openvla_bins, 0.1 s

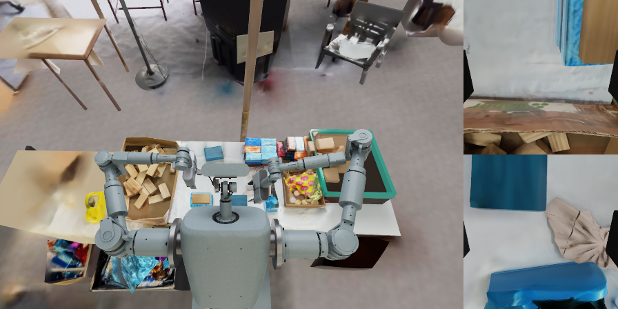R 105 205 1363, -28 35 89, -1 -93 37, 88. L -201 133 1346, 2 48 87, -2 87 -48, 88. Camera 1474, -2 -49 -87

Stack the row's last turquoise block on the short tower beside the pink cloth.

142 116 123 122 133 127 255 128 128 128 128 128 128 255
